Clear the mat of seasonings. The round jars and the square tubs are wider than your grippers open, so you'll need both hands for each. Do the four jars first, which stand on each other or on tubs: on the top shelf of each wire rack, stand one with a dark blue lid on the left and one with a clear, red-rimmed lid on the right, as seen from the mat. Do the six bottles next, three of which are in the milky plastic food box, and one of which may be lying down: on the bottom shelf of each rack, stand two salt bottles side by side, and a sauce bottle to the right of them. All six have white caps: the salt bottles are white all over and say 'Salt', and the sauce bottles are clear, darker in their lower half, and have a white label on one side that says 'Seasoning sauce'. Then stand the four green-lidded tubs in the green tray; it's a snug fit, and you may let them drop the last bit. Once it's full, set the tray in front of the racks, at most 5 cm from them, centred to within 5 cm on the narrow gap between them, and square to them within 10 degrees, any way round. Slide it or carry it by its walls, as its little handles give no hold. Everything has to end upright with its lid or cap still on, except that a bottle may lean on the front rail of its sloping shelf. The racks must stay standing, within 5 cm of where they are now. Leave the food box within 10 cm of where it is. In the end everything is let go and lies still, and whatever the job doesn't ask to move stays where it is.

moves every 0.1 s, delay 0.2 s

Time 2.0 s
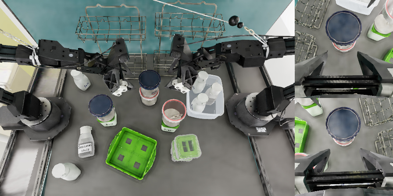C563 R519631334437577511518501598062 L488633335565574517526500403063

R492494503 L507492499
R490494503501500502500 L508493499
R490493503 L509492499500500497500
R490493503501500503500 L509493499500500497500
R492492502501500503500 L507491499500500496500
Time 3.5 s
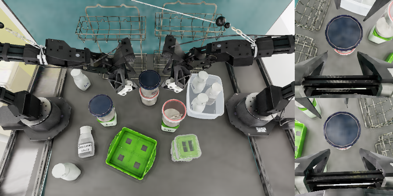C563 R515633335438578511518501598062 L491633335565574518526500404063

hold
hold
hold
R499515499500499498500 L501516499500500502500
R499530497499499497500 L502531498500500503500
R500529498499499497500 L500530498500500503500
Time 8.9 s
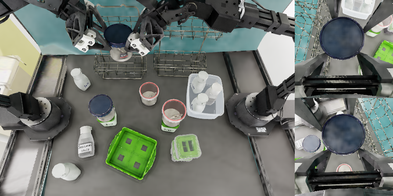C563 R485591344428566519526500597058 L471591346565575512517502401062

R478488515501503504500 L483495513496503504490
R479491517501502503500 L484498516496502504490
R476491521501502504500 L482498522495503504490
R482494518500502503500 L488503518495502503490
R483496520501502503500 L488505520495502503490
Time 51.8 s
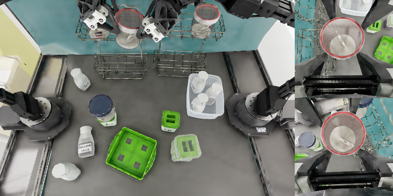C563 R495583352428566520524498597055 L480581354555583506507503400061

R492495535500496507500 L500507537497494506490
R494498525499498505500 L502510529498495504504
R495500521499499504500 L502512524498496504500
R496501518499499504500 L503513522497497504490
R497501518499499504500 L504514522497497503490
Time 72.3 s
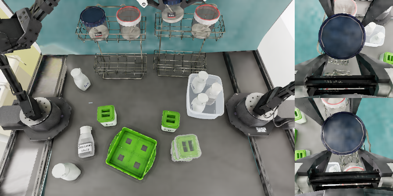C563 R529579375445583512518497598055 L514582377572569508510501400057

R493512502496498499500 L500501498
R492513502496498500500 L499501498
R492515502496498499500 L500502499
R493517503496499499500 L499504500
R493517502496499499500 L500505499
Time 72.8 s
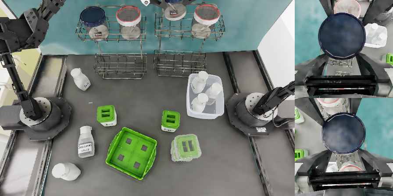C563 R531579378445582513518496598055 L516583380573568508509502400056

R492518500495499499500 L499504497
R492516498495498499500 L498501495
R492515497495498499500 L498499494
R492515496495498498500 L498499494
R492515496495498498500 L498499493
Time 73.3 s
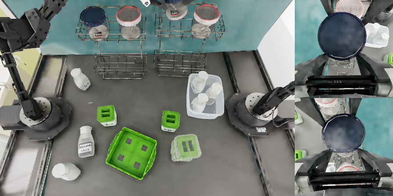C563 R531579379444582514518496598055 L516584381573568508509502400056

R493513496496498498500 L498498494
R494510496497498499500 L499494492
R493507495497498500500 L500492492
R494507495 L500492493
R494505496 L500492493
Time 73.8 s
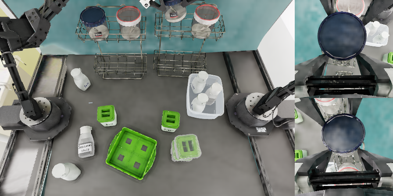C563 R530582380445583512518498598054 L516587381572570506509500400056

R494505496 L500492493
R494505496 L500492493
R494504496 L500491493
R494505496 L500490493
R495504496 L500491493
R495504496 L500491494
R495504496 L500491493
R494504495 L500491494
R495504496 L500491493
R495504496 L500491493
R494512497496499499500 L501497494499500499500
R493520498494498498500 L502503496497500500500
R493520498494498499500 L501502496496500499500
R494517497495498500500 L502499496496501498500
R496514496497499500500 L502497494497501497500
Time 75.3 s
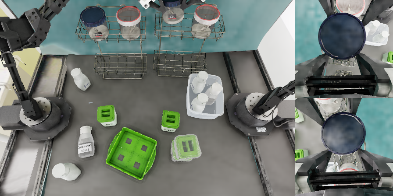C563 R530585380446584508518502598055 L515588382571570505509498400056

R497512494 L500496493498500497500
R497515494 L501500492499500497500
R496516494 L500502492500501497500
R497517495500498501500 L501504493501501497500
R496516496 L502504493501501496500
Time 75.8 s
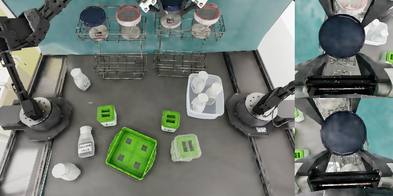C563 R530591380446584507519504598055 L515593382571571503509495401056

R496511495 L501499494501501497500
R496509495 L502496493500501497500
R496507495 L502496493500501497500
R496508495 L502498493500501497500
R496505494 L502494493501501496500
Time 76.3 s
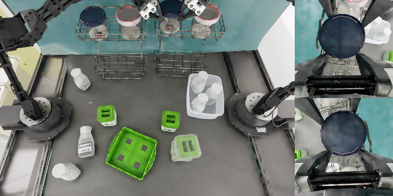C563 R530597380446584507518504598055 L515598382571571503509495401056

R496504495 L502493493501501496500
R496504495 L502494493501501497500
R496506495 L502497494
R496507496 L502497494
R496506495 L502496494
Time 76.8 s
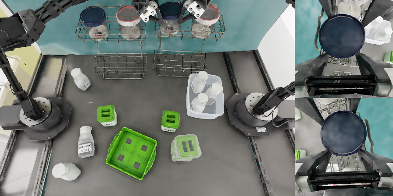C563 R530598380445583507518503598055 L515600382572570504509496401056

R496505495 L502497494
R496506495 L502497494
R496505495 L502496493
R496505495 L502496494
R497505495 L502496494
R496506495 L502496494
R496506495 L502496494
R496505495 L502497493
R497505496 L502496494
R496505495 L502497494
R496506495 L502497494
R496505495 L502496494
R499508495498499499514 L497496495499500499514
R503510494498499498509 L492496496499500500508
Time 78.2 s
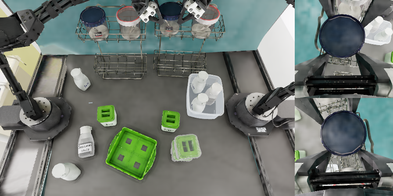C563 R530598380445583508518503598055 L515600382572569504509496401056

R508506495498499498506 L488498497500500500505
R514500498 L484499500
R515486500 L483487504
R514477503502501500500 L483473506502499500500
R515469505502502500500 L484465504
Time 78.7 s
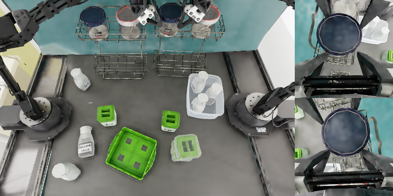C563 R530600377445584503516506599062 L513600379573569502508495400063

R516466505503503500500 L486463502502497501500
R517473496502503499500 L489477491502492504500
R517480489501504498500 L493491480502488507500
R518486481501504498500 L499499468503487508500
R518490476501504498500 L502504463504486507500
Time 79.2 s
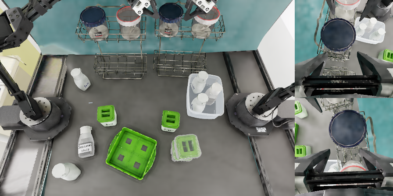C563 R535590375446584505517505598062 L510589375570571508516496401063

R516495475501504498500 L501505468505486506500
R517501474500504497500 L502507472506486505500
R517506473500503496500 L504510475508485504500
R516507473500503496500 L505511476508485503500
R515510474499503496500 L508516478509487502500
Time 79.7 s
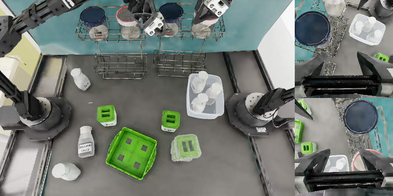C563 R540586363447584507520504598062 L514593357561576524535501406063

R514512475499502496500 L510520482510488501500
R514514475499502496500 L513525484511487500500
R511512483499501496500 L510522492509490501500
R510513483500501496500 L511525494510492501500
R511517482499501495500 L514528497511491499500
